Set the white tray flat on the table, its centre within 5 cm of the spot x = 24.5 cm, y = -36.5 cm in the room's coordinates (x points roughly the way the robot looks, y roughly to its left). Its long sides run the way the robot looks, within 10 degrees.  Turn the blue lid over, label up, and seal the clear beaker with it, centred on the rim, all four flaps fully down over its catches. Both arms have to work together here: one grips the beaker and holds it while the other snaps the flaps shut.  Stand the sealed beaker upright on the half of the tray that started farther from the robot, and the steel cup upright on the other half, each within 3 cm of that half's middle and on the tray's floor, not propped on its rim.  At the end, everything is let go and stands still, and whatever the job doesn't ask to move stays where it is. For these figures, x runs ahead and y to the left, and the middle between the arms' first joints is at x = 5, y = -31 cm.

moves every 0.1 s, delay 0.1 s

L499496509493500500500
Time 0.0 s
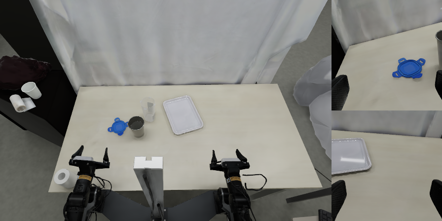C557 R565707327500529596600492503099 L416702328496524597598519499100

L499493518485500499500
L499485530482500498500
L500479537482500498500
L510483547482503495500
L518489553481505493500
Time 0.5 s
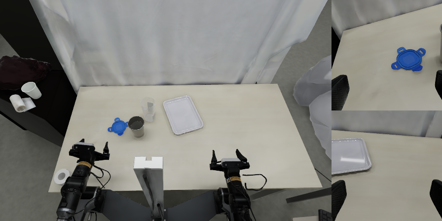C557 R565707327500529596600492503099 L416699337495546589598519495100

L532498554481507491500
L542504552481508491500
L550511546481506492500
L553516542482505494500
L556518535484503496500
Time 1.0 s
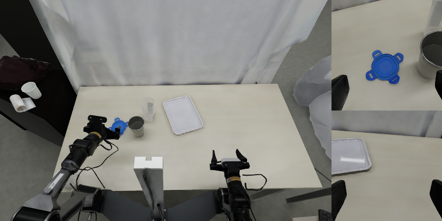C557 R565707327500529596600492503099 L431700357509569572598505483100

L558519529486502498500
L553516519489500499500
L546513512491499500500
L532508505494499501500
L523505502496499501500
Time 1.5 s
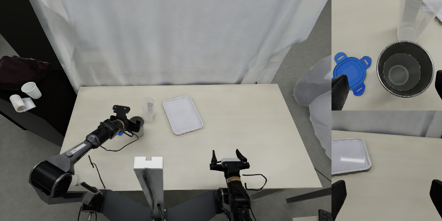C557 R565707327500529596600492503099 L452708367513580558598500479100

L512503501
L506501501
L503500501
L502499502
L502499502
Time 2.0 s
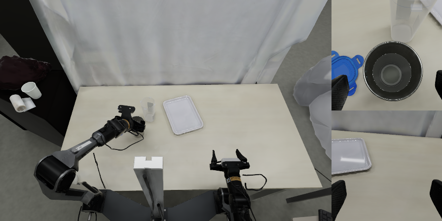C557 R565707327500529596600492503099 L455709367512582556598500480100

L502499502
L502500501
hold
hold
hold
